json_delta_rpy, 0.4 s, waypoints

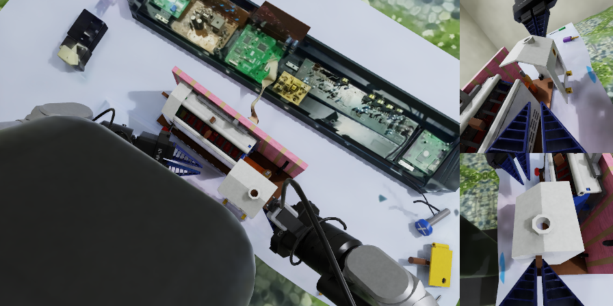R 217 -123 133, 7 72 -69, 100 -10 0, 8. L 208 56 115, 27 -95 -18, -87 -16 -47, 15. Camera 145 -71 989, 15 10 -98, 54 -84 0

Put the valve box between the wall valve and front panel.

{"right": {"position": {"x": 6.4, "y": 0.0, "z": -2.9}, "grip": 0.00}, "left": {"rotation": {"roll": 0.1, "pitch": 0.0, "yaw": 0.0}}}
